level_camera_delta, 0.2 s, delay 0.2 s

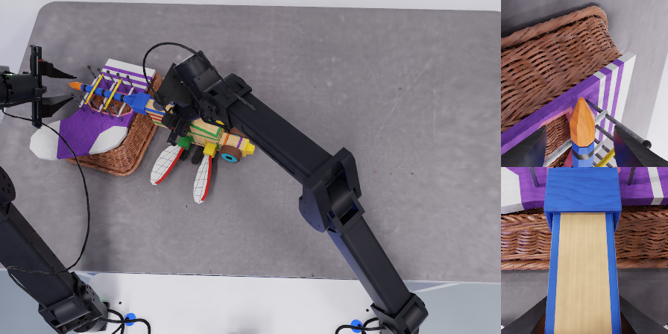R -183 729 439, -66 72 21, 32 1 95, 31. L -405 706 500, 55 66 51, 20 -69 69, 42. Camera 824, 0 92 39, 100 0 0

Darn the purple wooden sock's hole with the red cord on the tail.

R500500500500500500485 L506509507500500500498
